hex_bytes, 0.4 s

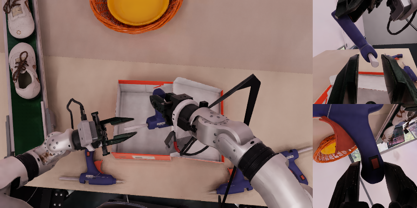R 6 723 258, -55 60 58, -83 -46 -31, 28. L -58 775 206, 97 -14 21, 23 13 -96, 24. Camera 1002, 0 95 32, 100 0 0

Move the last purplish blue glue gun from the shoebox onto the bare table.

8008057DF7EE8468ADFFF80780A6637FD83383AB4B
